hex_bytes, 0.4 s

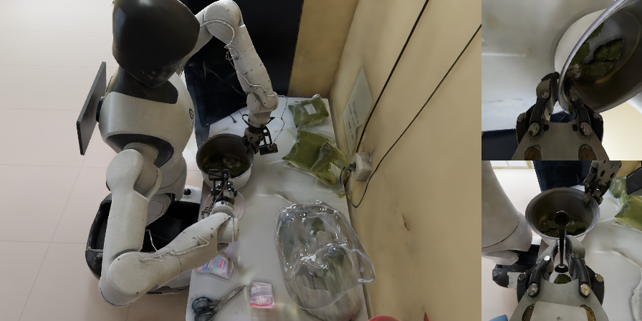R -54 983 621, -1 35 94, 100 0 1, 14. L 40 1038 813, -18 97 -18, -88 -24 -40, 7. Camera 1147, 0 81 59, 100 -1 0

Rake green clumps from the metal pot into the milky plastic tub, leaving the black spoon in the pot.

BB88149157FD4FE7E4FFF800800800800800800FFF
